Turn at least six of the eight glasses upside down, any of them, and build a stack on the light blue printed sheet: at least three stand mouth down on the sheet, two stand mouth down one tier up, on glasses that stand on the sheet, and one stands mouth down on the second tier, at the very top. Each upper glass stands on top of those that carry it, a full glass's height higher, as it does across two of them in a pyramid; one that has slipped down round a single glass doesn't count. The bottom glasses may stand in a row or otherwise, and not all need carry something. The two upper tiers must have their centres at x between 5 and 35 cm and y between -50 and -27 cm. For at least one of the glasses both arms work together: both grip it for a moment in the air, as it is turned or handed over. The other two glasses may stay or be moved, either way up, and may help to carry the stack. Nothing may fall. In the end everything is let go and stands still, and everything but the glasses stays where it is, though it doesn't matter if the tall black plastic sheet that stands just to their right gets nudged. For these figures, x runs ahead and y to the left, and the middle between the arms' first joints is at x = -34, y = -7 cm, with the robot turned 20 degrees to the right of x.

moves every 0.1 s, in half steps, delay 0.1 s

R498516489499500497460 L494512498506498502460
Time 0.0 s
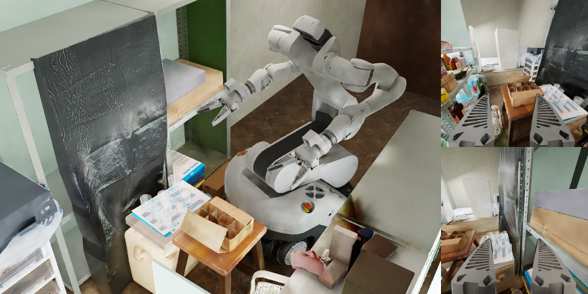C534 R479761697421533448445501583119e625715769 L551764589423536447443498582119e687713681

R496532478499498494460 L488526497514498504460
R492540468497498493460 L482534498517498507464
R491540463497496493483 L479534498517498507488e488538482
R489544459500496493492 L474534502519500508495e487540477
R491546453500496493500 L470534502519500508500
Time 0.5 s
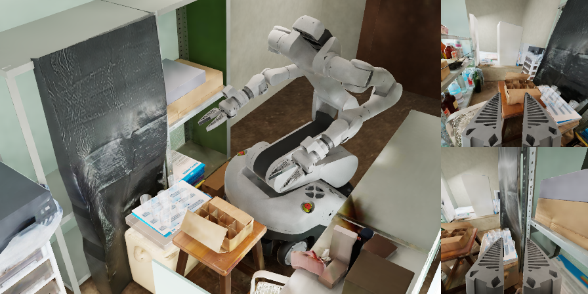C534 R477769691424536446444505583058e621723767 L547771589422539451442485580062e683720679

R487548451500494493500 L462532506523500508500
R487548448500494493500 L457530510525502510500
R491528463501496496500 L472516505514502507500e488530478
R488528463502496497500 L468512508514504507500e490528472
R489540452503492495500 L458516513518504509500
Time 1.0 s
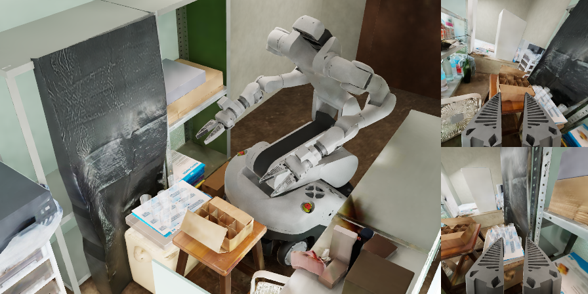C534 R475780681428541443441508580058e612735764 L539777591418542460445466577062e678730675

R490530462503494495500 L466514508514504507500
R489528459503494495500 L461506515516506508500
R487538448505492496500 L448504523521508512500
R488526463504494498500 L461502515516506508500
R485522466506496499500 L461494515514506507500e483526472
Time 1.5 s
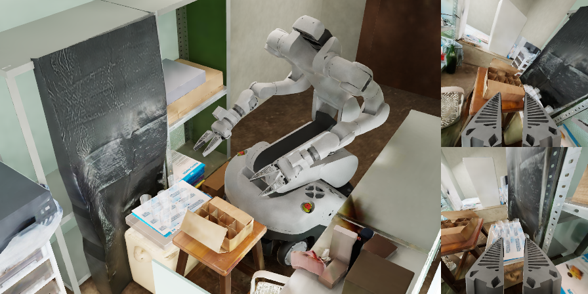C534 R473789670434546441437508577058e603745759 L529780596414541470452451573062e672739670

R483532457508494496500 L449488526518510512500e476532467
R480532455509492497500 L448486528518512512500
R479524459508492498500 L452482528517512511500
R485514476504496501500 L470486516510506507500
R486510481504496501500 L475486512508506506500
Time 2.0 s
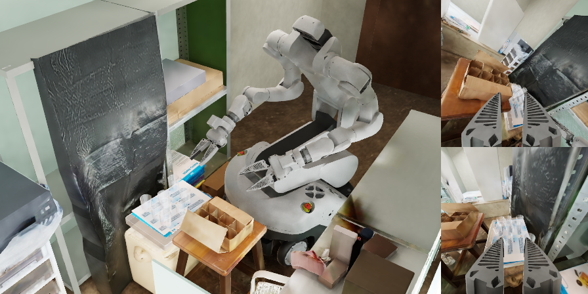C534 R469796661438551441433505574058e593753754 L518777602408536484463436568062e665746664

R489512481506496499500 L476484515510506507500e488514478
R489510481506496499500 L477484513507506507500e491512477
R493506488 L486494507503504502500
R494506491504498501500 L488492507503504502500
R497508491 L490492508505504503500
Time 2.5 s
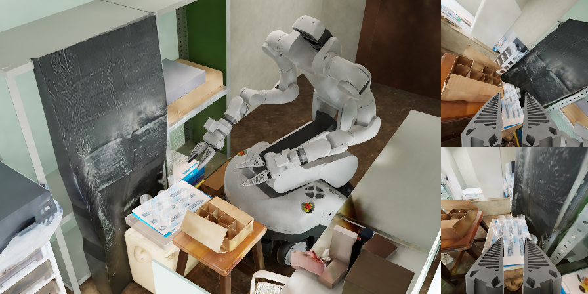C534 R467798658440554441431503573058e587756751 L513773606406532490469431565062e662749661

R494506491 L491492506
R494504494502498501500 L491492506503502502500
R494504494 L491492506503504502500e499502487
R496504495503498499500 L492494504e501502484
R497504493 L493498503502502501500
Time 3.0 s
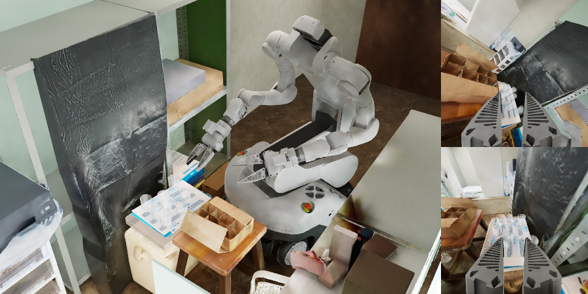C534 R465799657440555442431501572058e585757751 L511771608405530494473428564062e661750659

R497502493 L495498504
R501502496 L496498502
L496496502
L499496502
L499498502
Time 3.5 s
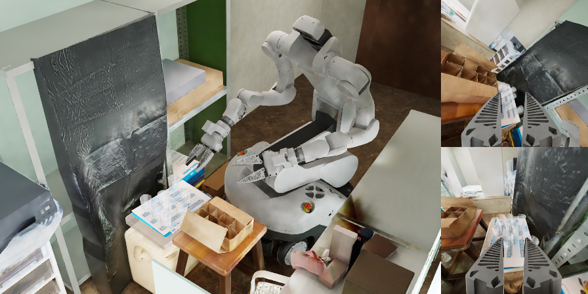C534 R465799656440555442431501572058e583757749 L510771608405530494473427563062e661751658

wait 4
R497498469503500499500
R494494441504500498500
R489488452
R487488451
R490492436501500498500
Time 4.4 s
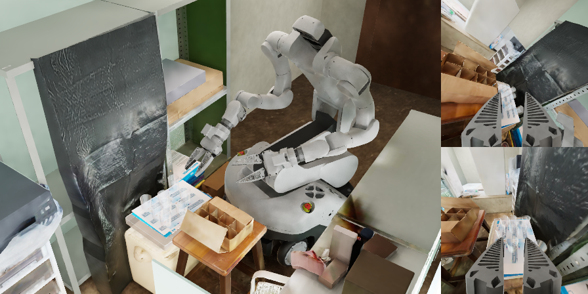C534 R465799646441557443430500572058e579759742 L510770608405530495474427563062e661751658

R489490427
R488488453
R491496456501502498500
R492502451
R491500448
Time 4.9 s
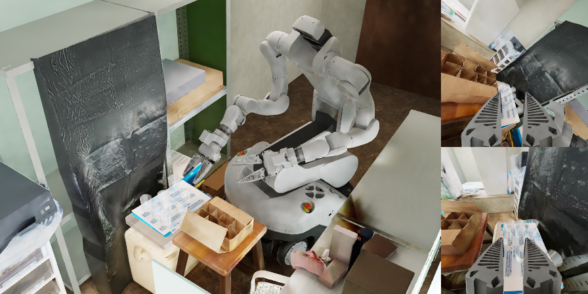C534 R463799633442559444430500572058e574760731 L510770608405530495474427563062e661751658

R492498458501500498500
R494496469
R496502478
R497510483
R496508485
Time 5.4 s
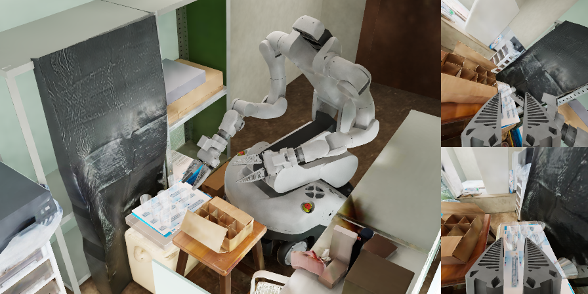C534 R462800624443560444430500571058e571759723 L510770608405530495474427563062e661751658

R496504488500502500500
R496504488
R498504489
R497504491500500500500
R497504491e485502497
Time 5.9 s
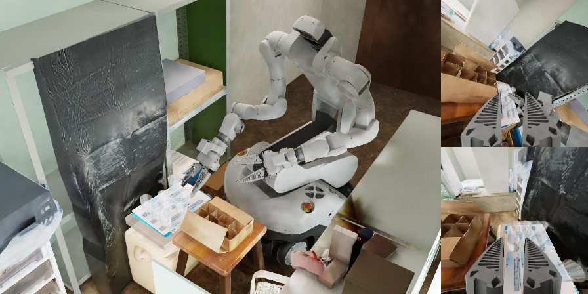C534 R462803622443561445430500572058e570759721 L510770608405530495474427563062e661751658

R497500493
R498498496
R498496496
R499496497
R499496497
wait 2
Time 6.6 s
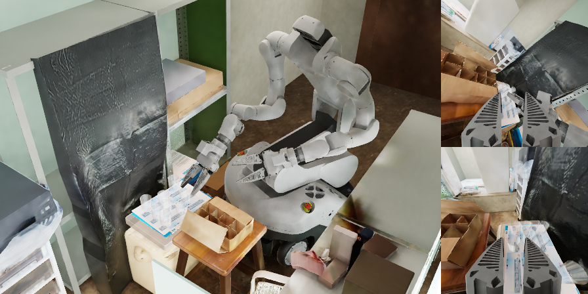C534 R462803621443561445430500572058e569759721 L510770608405530495474427563062e661751658

hold
R491514492
R484530484
R478548483
R476554482
R479552481
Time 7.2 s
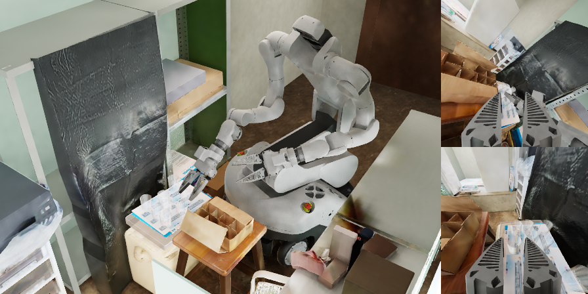C534 R459810617443561445430500572058e567759720 L510770608405530495474427563062e661751658

R481548482
R483538486
R486528488
R490516493e480502501
R495508497e482504505
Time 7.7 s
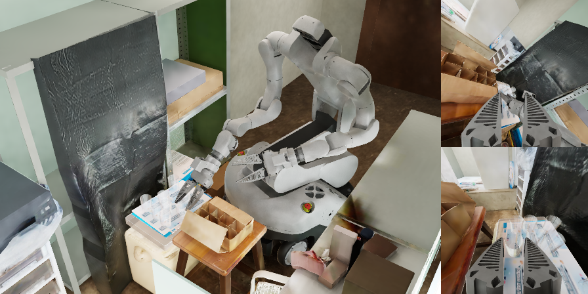C534 R455820614443561445430500572058e563759718 L510770608405530495474427563062e661751658

R494504501502500501481
R497502501501500498481
R500502500501500498489
R502502501500500500489
R502502501500500500489
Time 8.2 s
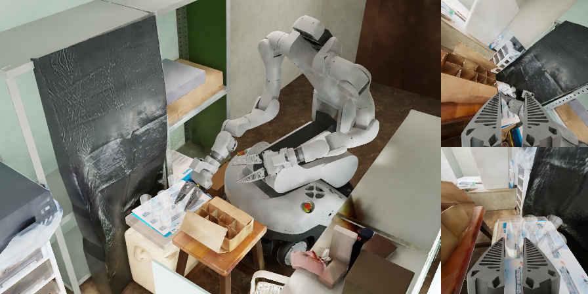C534 R454820613443561445430500572051e561759718 L510770608405530495474427563062e661751658

R501486503
R502470504
R502458504493500496490
R501456506486500493490
R502454508475502488490
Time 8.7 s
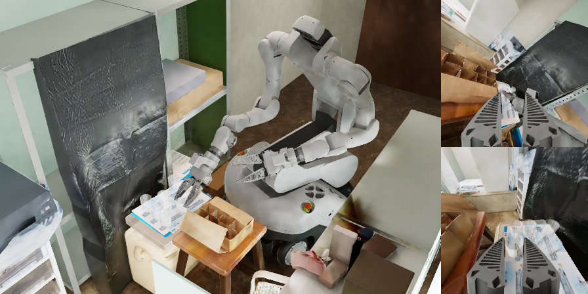C534 R454813613444560442430504572051e561759719 L510770608405530495474427563062e661751658

R505452511468502483490
R505448513465502484490
R505446513465502484490
R506446516463502483490
R505444518463502483490
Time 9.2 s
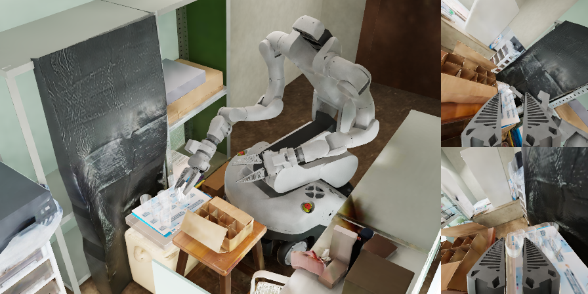C534 R455800616451548427434534567051e565760723 L510770608405530495474427563062e661751658

R505444521463502483490e511502519
R507442522463502483490e511502519
R504446527467502485490
R507446526465502484490
R508446524465502481490 L485494504511504509500
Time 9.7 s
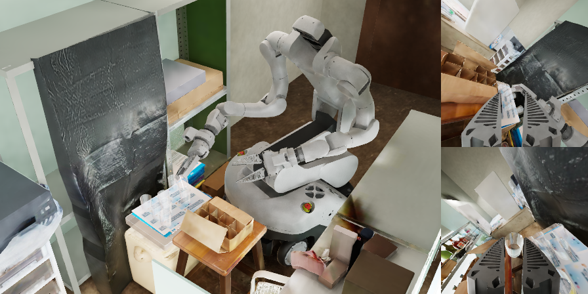C534 R456784621456529415443564551051e568760726 L510770608405530495474427563062e660751658

R508448524465502481490 L470488509519510518500
R512450522465500484490e509502518 L457484507521510519500
R512454522465500484490e509502523 L447478508522510517500
R505462528466502482490 L436474513524510518500
R508462524466502482490 L431470514523510520500
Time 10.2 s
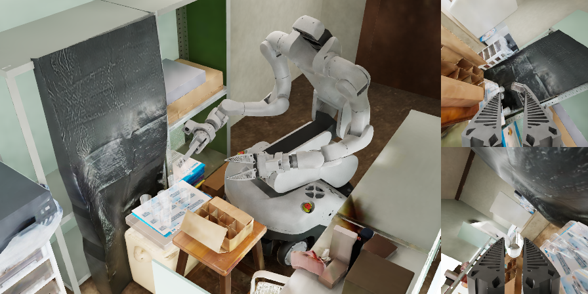C534 R458770627458506409455585527051e570760728 L500767611402516507490415551062e653755653

R508480513481502489490 L458480508513506513500e472512474
R509482508481502489490e510502521 L459482507513506513500e472510474
R509472511473502487490e509502526 L451482508517506514500
R507490512482500488490 L458482505514504512500
R509490504482500491490 L463482504512504511500
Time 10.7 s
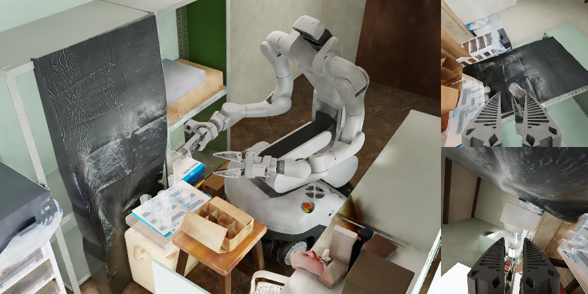C534 R459762630456490411465593507051e573760729 L488762614401502515504408538062e642759646

R509484501481500489490 L466486504514506512500
R507488500482502491490e507500514 L469486503512506511500
R506490499486502493490e506502523 L474490502509504508500
R503502502493500496490 L483492500506502506500
R504500498492500494490 L486494500506500506500
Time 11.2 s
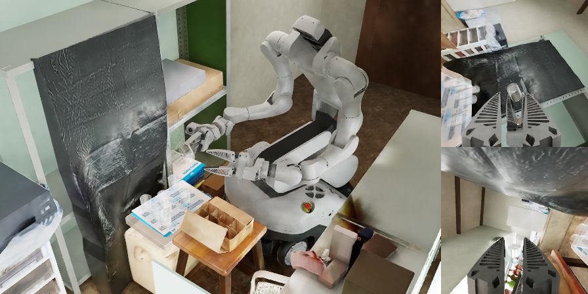C534 R461758629455481413472596493051e575759731 L481759616402492519513405528062e635761643

R506498494489500495490 L487494501506502506500
R506496492487500494490e501502510 L486498500506502506500
R504494493487500494490e498502513 L486498500507502507500
R502500497491502496490 L488498499508502506500
R503500495489502495490 L488498499507502504500
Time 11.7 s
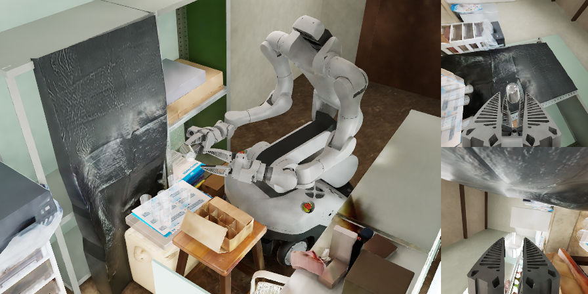C534 R462757628454475415476596484051e575760732 L478758617403485521519404522062e632761641

R503500495491500496490 L490496501504502505500
Re497502512 L496498499
R498494499e497502515
hold
hold
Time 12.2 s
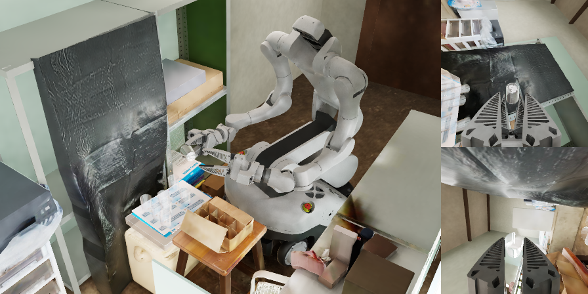C534 R462757627453472416478595480051e574760732 L477758617404482521522404519062e630762639

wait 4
L473496504
L449492507
L445490504
L448490501
Re499502516 L463494502
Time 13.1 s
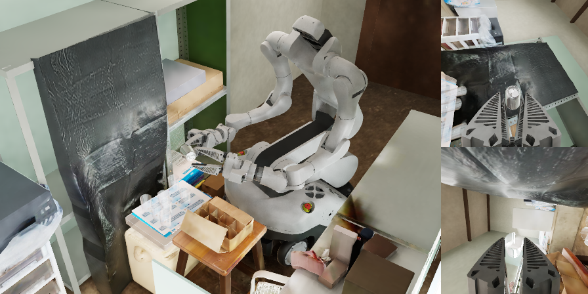C534 R462757627453472416478595480051e574760732 L468757618404482521522404519062e624762638

Re498502518 L477496502
R501504503 L488500499498498499469
R503502499 L496500499498500499469e503500492
L498500499500500500487e506500492
R504502501 L501502498500500500489
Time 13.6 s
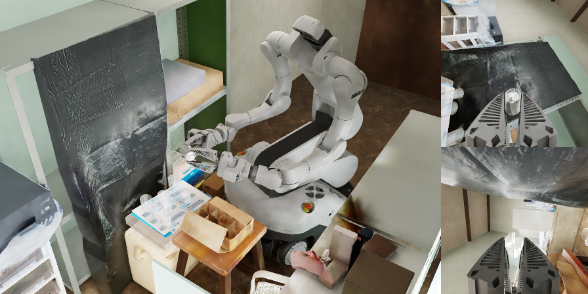C534 R462757627453472417478595480050e574760734 L464756618404482521522405520043e621762637

R503502499 L501502498501500498489
R504500498 L499502497501498498489
R503500499500500500514
R504500501500500500509
R507506526500500500506 L510498478
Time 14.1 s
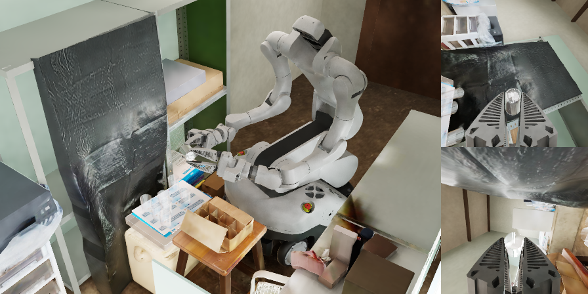C534 R462757628453472417478596480055e574760735 L464756618404483521522404520043e621762636

R508512553 L519496457
R506516552516498508500 L518506455486494493490
R506514538529496515500 L512516460474488485490
R505510532534496521500 L504534476469486482490
R508512532534496521500 L496550492469486482490
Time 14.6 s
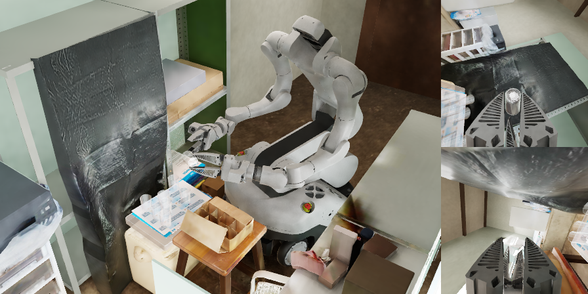C534 R464759637456479413472596491059e575760744 L467758609402491517514406532043e624762635

R508514534534496521500 L490556508470486480490
R508516534534496521500 L489556509472486481490
R508518534534496521500 L487556513472490481490
R511518534534496521500 L487558513473490479490
R512522532533496520500 L487558513473490479490
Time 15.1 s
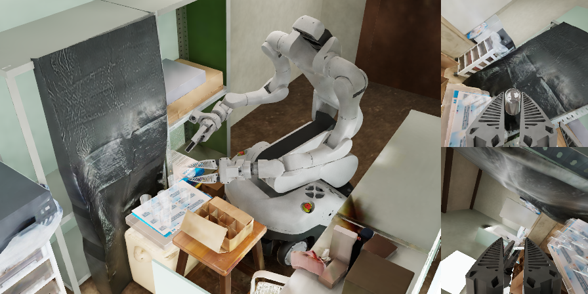C534 R466763645461498408455587517059e573759757 L464773611401513506493418557043e626762639

R512524532533496520500 L486558514473492479490
R510528528534496521500 L485556512472494481490
R509530523534496521500 L483556510472494481490
R506534516534496521500 L484558509471496478490
R504536512533496522500 L484554506471498478490
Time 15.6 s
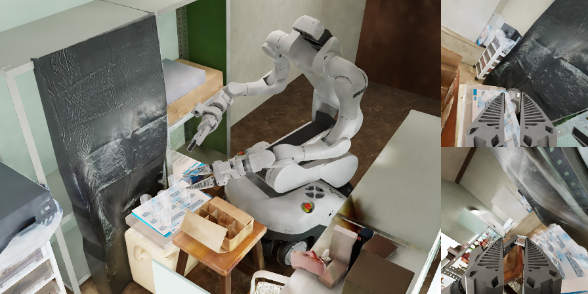C534 R468770652463519409440569539059e571756767 L460789615405531494475438575043e624762641

R501534506532494521500 L485552504471498478490
R500534500533494520500 L486554503470500480490
R498530496533496520500 L487550501472502481490
R496524492532496521500 L488548497472502481490
R494510494519496515500 L491526499482500488490
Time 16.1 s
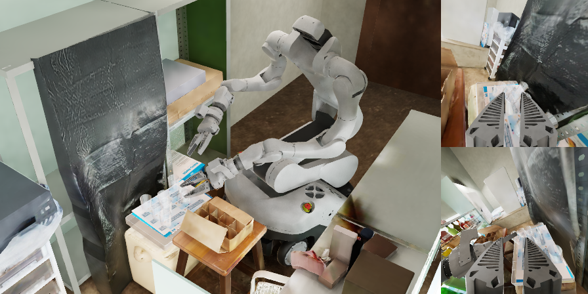C534 R468780653461539416428544554059e566754773 L456803617412546484466465587043e617762638

R493506496517496514500 L492524497483502489490
R493514496523498516500 L494528498478504486490
R494508494520498513500 L494526498482502488490
R492502494518496512500 L495520497483502489490
R492504494518496512500 L495518497483504489490
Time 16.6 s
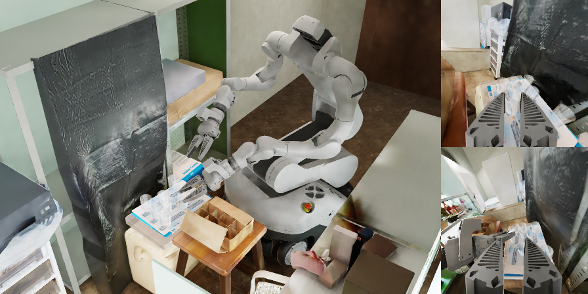C534 R468784652458549423423525558059e560755773 L455810617417552478465484592043e611761635

R492502494515498513500 L495514497484504492490
R492502494512498511500 L499514494486504493490
R493498496507500507500 L499508497492502494490
R492498497509500508500 L499508494495500497490
R495502497515498510500 L497510498495500497490
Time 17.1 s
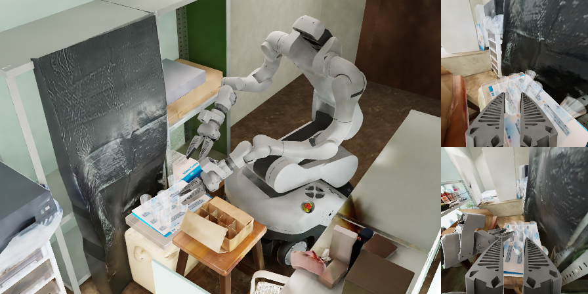C534 R467786651456554429420512559059e555756771 L454814617420554475467496594043e607760633

R492500497518498512500 L497510498495502497490
R491496496514498512500 L497506498494502498490
R491494496507498507500 L498504499
R494494498
R496494499
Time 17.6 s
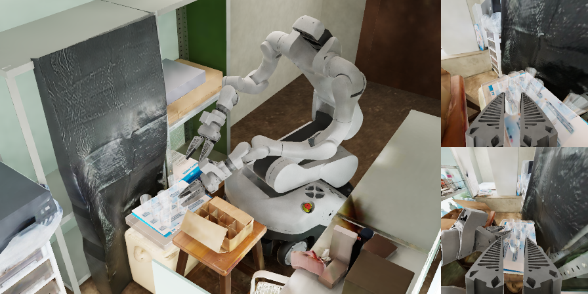C534 R467787651453559434419501558059e550756768 L454816617421555474468499595043e606760633

R497496498
R497496498
R498496499
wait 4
L500508500
L500516500
L499518502
L499516502
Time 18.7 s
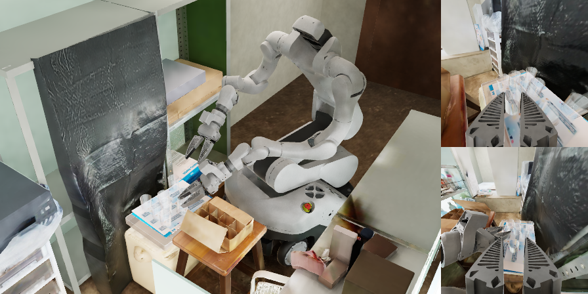C534 R466786651453559434419500558059e550756768 L454817616421555473468500595043e606760632

Re490492515 L499512502
Re488490518 L499508504
R496502502 L499506504
L499504504
L499502504501500498515
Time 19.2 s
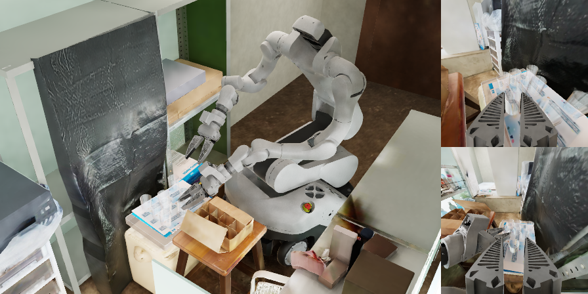C534 R466786651453559434419500558059e548756769 L454820616421555473468500595043e605760632

L499500504500500500515
L498500503500500500511
hold
hold
hold
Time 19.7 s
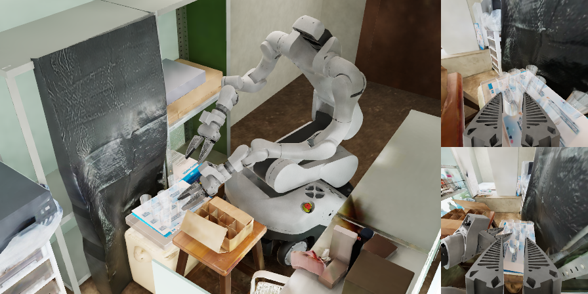C534 R466786651453559434419500558059e548755770 L454820617421555473468500595055e605760633

hold
L509486501
L515470503
L522460503509502504500
Re491492513 L525462502516502508500
R491524489e486494507 L525462502519504511500
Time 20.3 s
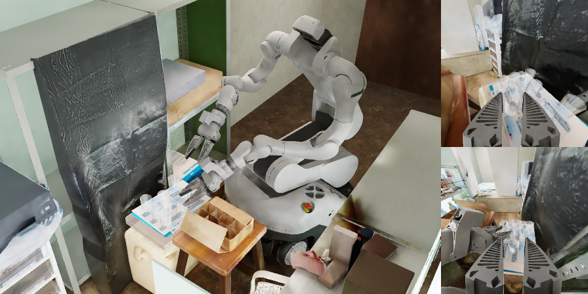C534 R466786651453559434419500558059e548755770 L456813617420554476468496595055e609760633

R478546478 L524464507524506511500
R475558476 L524464504522504510508
R476560479500502500500 L524468504519504511508
R481548485 L518476505516504508500
R481546482501500498500 L519476503516502508500
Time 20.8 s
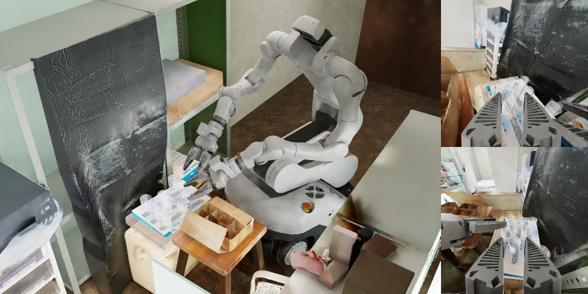C534 R463800646453559435419500558059e546755769 L461803617414549488473476593062e619761632

R478556478 L519468503518502509500
R476548482 L518474502516504508500
R476548479 L519470503518504509500
R476554474502502501500 L525464502522504510500
R481532482 L517476504514504507500
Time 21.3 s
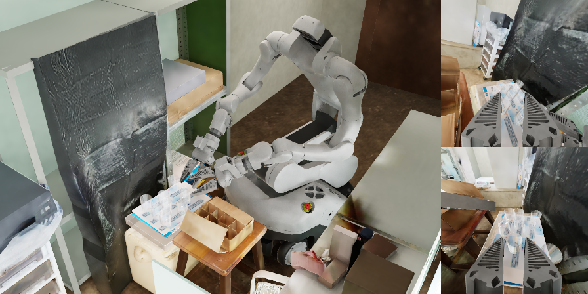C534 R460814641454561435419500558059e544757765 L465795617410543497478459589062e626761632

R483516486 L517474504514504507500
R484522484 L522462500521502512500
R488518489 L524456500524502514500e524500518
R490504493 L524458504525504512500
R495498497500500500480 L523458506525504512500
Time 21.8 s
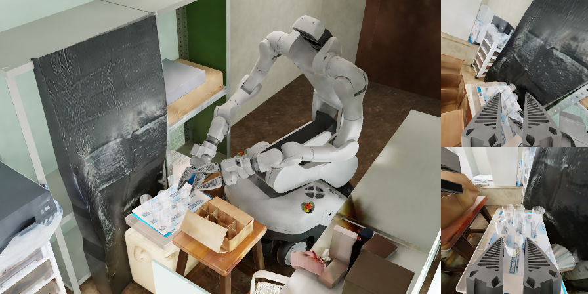C534 R457821638454561436419500559059e543758760 L470786617406534506484443580062e631761634

R497496498500500500480 L522456503525504512500
R498498499500500500488 L522458503525504512500
R498498499500500500488 L521458502524504514500
R500482500500500500488 L521460502524504514500
R500468500 L519464501525504512500
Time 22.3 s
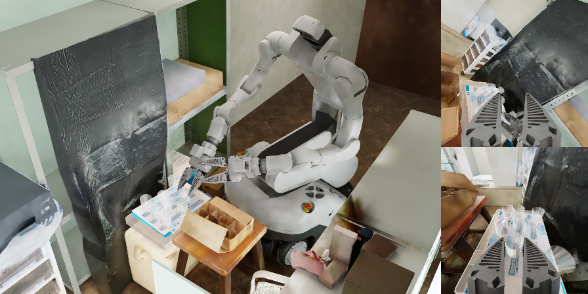C534 R457820638454561436419500558051e542758760 L475774616403521515494425566062e634761637

R493454503492502497490 L519464501525504512500
R496452502484502492490 L517464500525502512500
R502454504477504484490 L513464499524502514500
R503452502470504480490e529500515 L512466501524502514500
R505450503466504479490e535502512 L510468499525502512500
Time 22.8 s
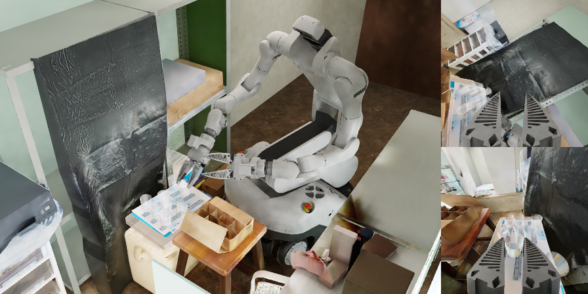C534 R456808637457556429420514559051e543757762 L479765616402505520505413548062e635761639

R509450501466506479490 L506468499525502512500
R506450502466506479490 L497470501524502514500
R503446502466506479490 L490474501524502514500
R501444506467506478490 L486484500526502515500
R502444504467506478490 L483492500526502515500
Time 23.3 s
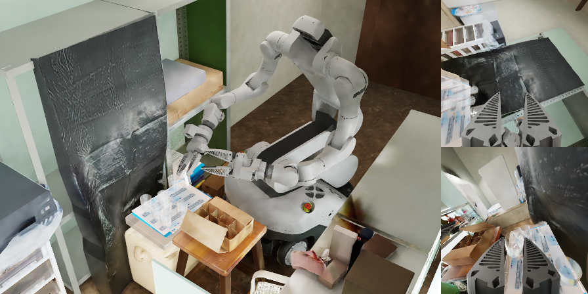C534 R457793637463538415428546552051e550758764 L479759617403490522516405528062e632761641

R503444502466506479490 L488496499515500510500
R503444502466506479490 L494494498
R502446501466506479490 L499494497e505498489
R500444500466506479490 L499496497e508498488
R500446500466506479490 L502502494
